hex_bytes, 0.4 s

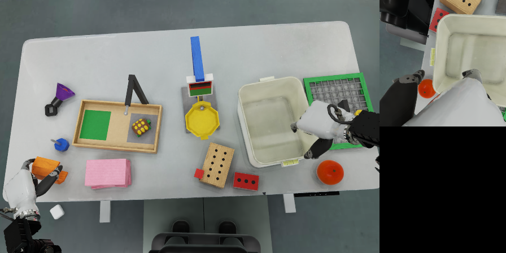R 254 737 179, -9 98 -18, -27 15 95, 60, tips 42 84 228, 50 164 224, 11 109 168, -6 123 161, -22 138 155. L -456 832 130, 16 72 67, -96 -4 27, 68, tips -53 77 231, -61 166 225, -16 105 170, 1 120 164, 17 134 159. Camera 869, -5 96 29, 100 5 0

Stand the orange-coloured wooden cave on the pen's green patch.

8008008008008008005E680080080080080080080080080080080080080080080075EA368C89F5A7C96C72B800800800800800800800800800800800800800800800
